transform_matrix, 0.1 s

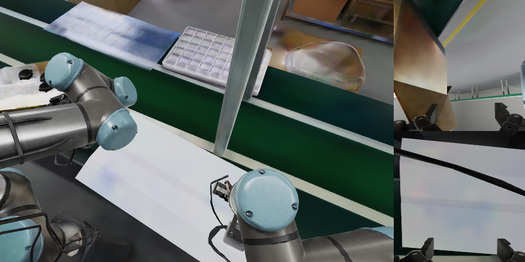R 319 -47 185, 21 0 -98, 0 100 0, 87. L 256 562 229, -48 79 -37, -85 -52 0, 82. Camera 160 9 759, 46 21 -87, 43 -90 1
right matrix: -0.977 -0.003 0.211 0.319 -0.003 1.000 -0.001 -0.047 -0.211 -0.001 -0.977 0.185; gripper: 0.087
left matrix: 0.192 -0.854 -0.484 0.256 -0.317 -0.521 0.792 0.562 -0.929 0.002 -0.371 0.229; gripper: 0.082

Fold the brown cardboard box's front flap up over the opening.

left matrix: 0.194 -0.854 -0.483 0.299 -0.318 -0.520 0.793 0.600 -0.928 0.000 -0.373 0.259
